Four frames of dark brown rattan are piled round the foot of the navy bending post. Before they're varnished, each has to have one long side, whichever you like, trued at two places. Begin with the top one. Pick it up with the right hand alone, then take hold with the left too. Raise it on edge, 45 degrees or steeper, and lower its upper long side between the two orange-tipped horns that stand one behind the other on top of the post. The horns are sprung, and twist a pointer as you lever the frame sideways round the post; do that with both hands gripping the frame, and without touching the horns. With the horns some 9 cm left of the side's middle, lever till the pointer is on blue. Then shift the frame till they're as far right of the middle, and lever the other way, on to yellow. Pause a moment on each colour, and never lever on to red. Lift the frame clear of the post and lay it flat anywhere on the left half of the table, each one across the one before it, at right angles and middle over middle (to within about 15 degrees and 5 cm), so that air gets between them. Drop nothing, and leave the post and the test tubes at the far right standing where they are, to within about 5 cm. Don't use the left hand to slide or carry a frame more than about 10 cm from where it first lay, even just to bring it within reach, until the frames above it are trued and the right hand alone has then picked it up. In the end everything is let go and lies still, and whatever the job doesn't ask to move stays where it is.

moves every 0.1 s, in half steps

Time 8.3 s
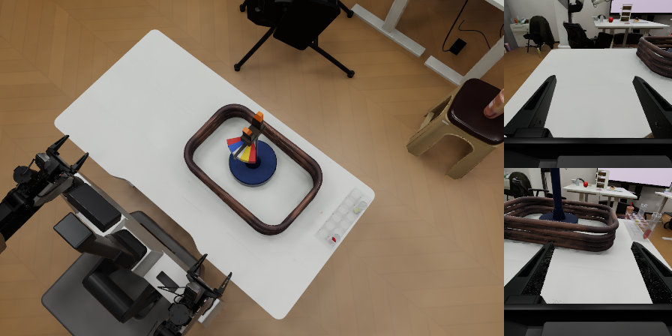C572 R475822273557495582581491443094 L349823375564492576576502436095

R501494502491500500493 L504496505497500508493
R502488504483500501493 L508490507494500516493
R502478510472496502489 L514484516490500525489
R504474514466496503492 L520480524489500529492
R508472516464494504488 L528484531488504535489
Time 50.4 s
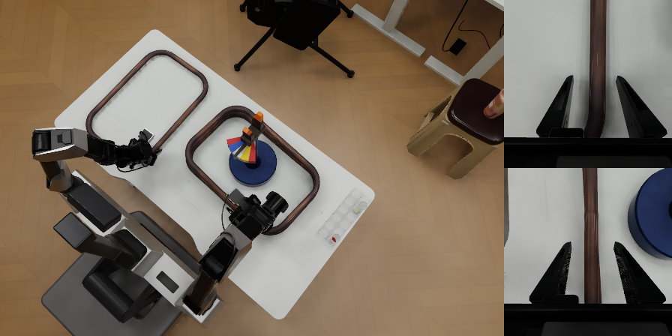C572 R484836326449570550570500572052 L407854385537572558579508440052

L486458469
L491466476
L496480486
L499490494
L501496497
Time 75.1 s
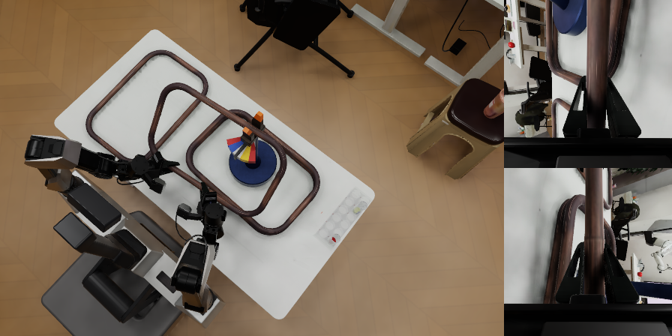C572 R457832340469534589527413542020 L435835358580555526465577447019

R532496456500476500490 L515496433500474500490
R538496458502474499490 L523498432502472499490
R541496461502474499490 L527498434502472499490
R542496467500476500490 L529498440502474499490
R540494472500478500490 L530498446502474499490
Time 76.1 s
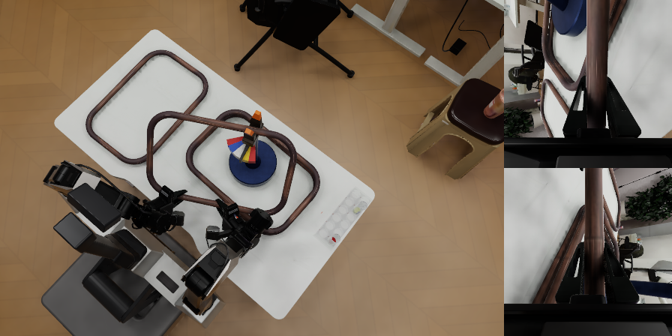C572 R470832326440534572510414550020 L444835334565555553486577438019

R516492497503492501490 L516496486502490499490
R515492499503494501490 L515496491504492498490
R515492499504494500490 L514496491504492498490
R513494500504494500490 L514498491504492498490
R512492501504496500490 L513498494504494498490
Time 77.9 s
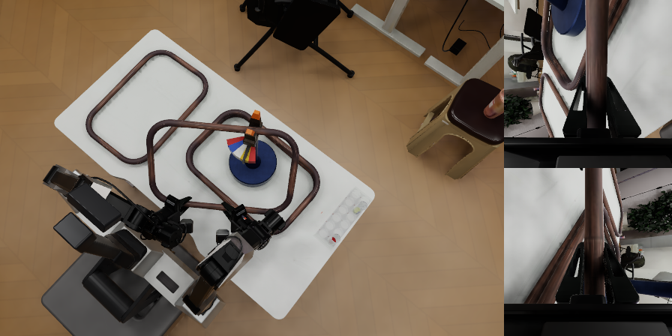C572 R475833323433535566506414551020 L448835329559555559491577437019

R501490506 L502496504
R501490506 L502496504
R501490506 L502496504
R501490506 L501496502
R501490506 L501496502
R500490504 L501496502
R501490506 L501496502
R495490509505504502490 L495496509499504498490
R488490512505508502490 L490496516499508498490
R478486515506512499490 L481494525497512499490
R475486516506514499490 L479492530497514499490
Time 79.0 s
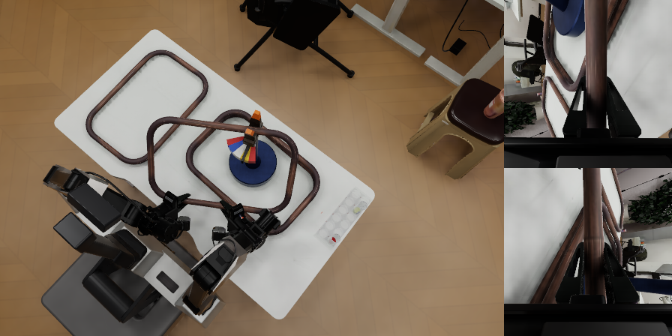C572 R473833325438535570511415552020 L446836332563554556487579440019

R470486521510514498490 L475492536496518500490
R469486523509516496490 L473492541495518498490
R464486528508518494490 L472492549494522496490
R462486531508522494490 L473494555494524496490
R460486537508524494490 L472494562494526496490
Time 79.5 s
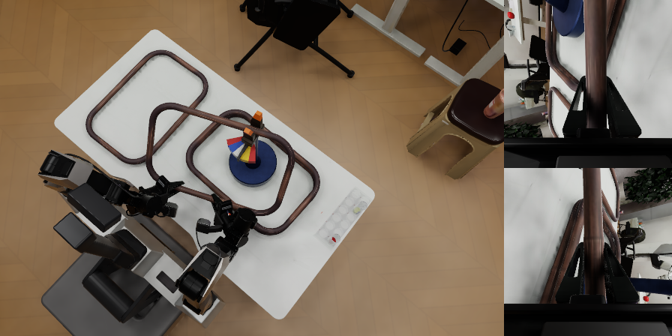C572 R465833332453534581521415548020 L440835344572554543474579444019

R458488537506526495490 L473496566494526496490
R460486541506526495490 L475494569495526498490
R460486541505524496490 L475496569494526501490
R463470539505522496490 L480480565494524501490
R467454538505520496490 L484466560496522500490
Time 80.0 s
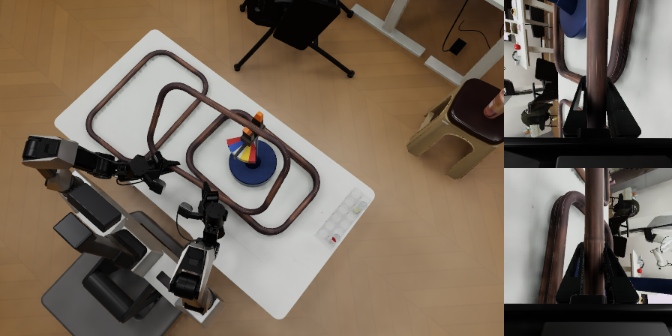C572 R458828342475533591530413540020 L436829360581553524463579452019

R479430530506512495490 L492444548497514499490
R486420522505506496490 L496432535497508499490
R486424518509504491490 L497436526504506494490
R481434516514502487490 L490448525506506490490
R468478511516498483490 L474490515512502488490
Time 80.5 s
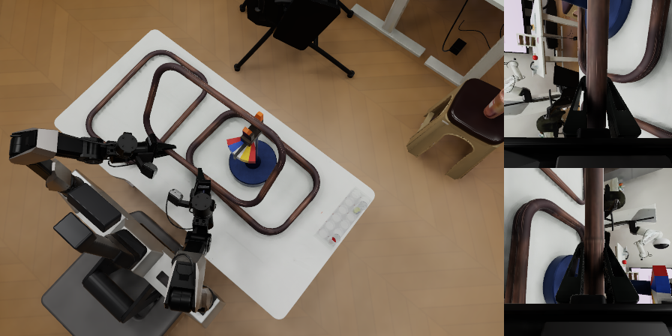C572 R456811349485526595526408529020 L435812368587544522466586461019

R458510509520494477490 L463522511515498484490
R442528518515494480490 L445542519511498486490
R433528532511494481490 L435542531507498488490
R451516523506494490490 L454530524504500494490
R452512525503496492533 L456524528499500498490
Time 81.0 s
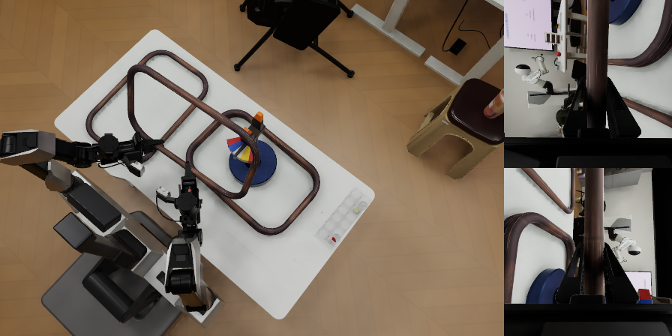C572 R446813355486516598512402517023 L425815374591529529479594472019

R444504535504496489533 L453516540500502496490
R444502535503496492526 L451512541
R445508537499496494507 L452506543497500495490
R440506542498498492500 L449498546498502492490
R440506542499496494500 L450498544497500493490
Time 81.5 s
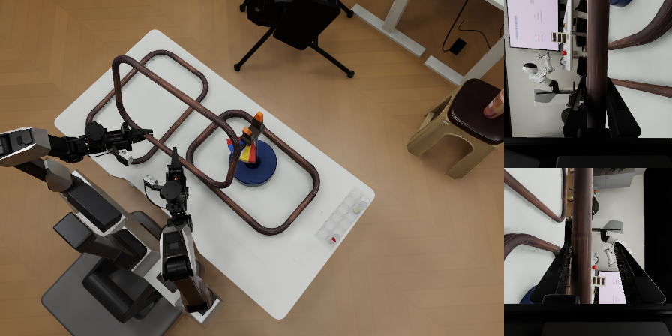C572 R436811364488512599507401512051 L415816383593525528482595476019

R438510527499496494500 L448506544497500495490
R439514516497498495500 L446508545
R436516510497496495500 L444510546496500497490
R438518496497496495500 L441514548
R439524482 L440520546496500497490
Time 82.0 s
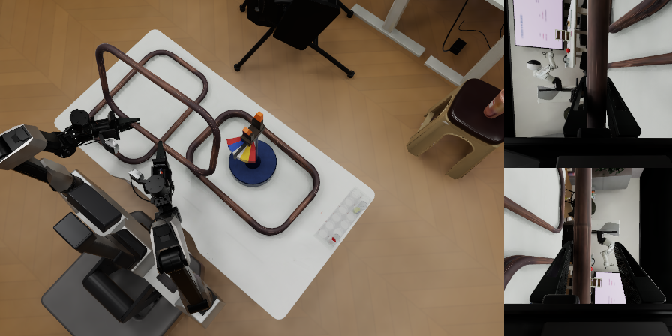C572 R423810369489509599503401510051 L401817395594521528485596478019

R439528473498496496500 L441522543
R467524458 L442530541496500500490
R494526445492496497500 L441536539
R510516442493498499500 L444538535494500501490
R524514447489498505500 L443542534495498503490
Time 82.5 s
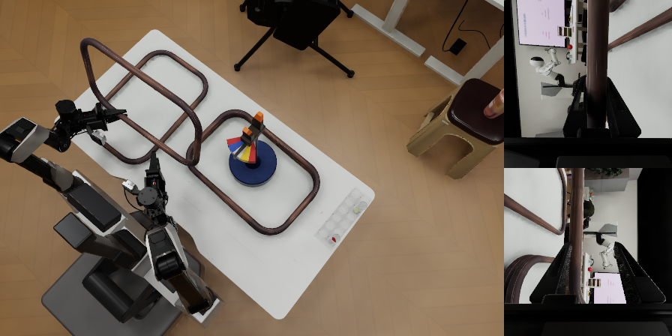C572 R419811361488508599503400509051 L388821405594519529486597482019

R536526450481498511500 L443546529495500503490
R538526458478500510500 L449542524490500502490
R539528466476500511500 L449546524490500502490
R541532470474498515500 L447546523492502502490
R536530474478500510500 L456542519489502501490
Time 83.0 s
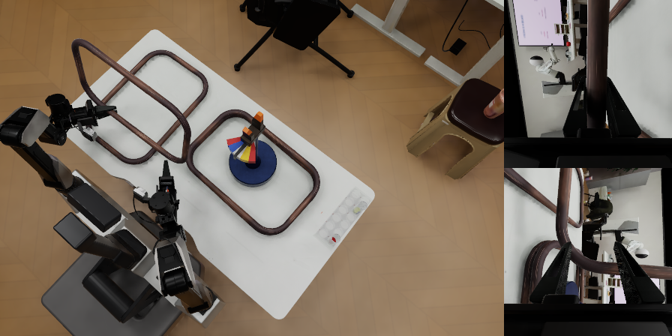C572 R429815353486522597517404524051 L375830413593522530481597486019

R539528475477502513500 L456544519487500501490
R543534473473500517500 L451542519492502502490
R538528478479502512500 L460536514490502498490
R539526479478502515500 L458536515488500497490
R542532476472500520500 L454540515490502498490
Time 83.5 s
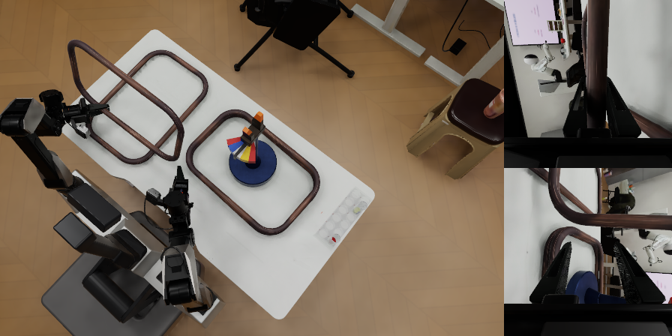C572 R439820349482536591530413540051 L364838419591527531476596489019

R538526482479502512500 L463530511489500496490
R539524479478502515500 L470526507486500493490
R545534474470500521500 L471526505490504494490
R560536472467504524500 L478518501489502492490
R560534472467504524500 L492508497488500493490
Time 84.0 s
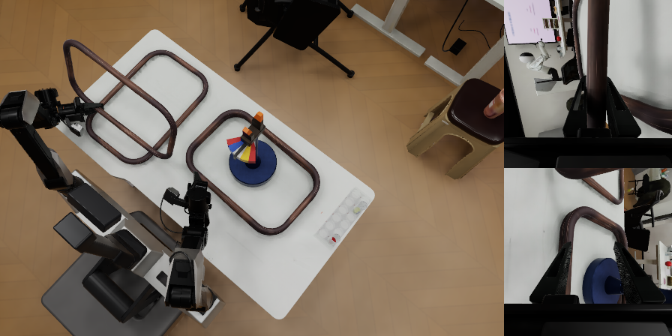C572 R451825345475550583544430556051 L357844422591528530474596488019

R561536469467502524500 L500502491490500494490
R562536468467502524500 L502500490492502493490
R562540467465504525500 L502500490492502493490
R561540465466504527500 L502500490492502493490
R559538461466504527500 L502500490492502493490
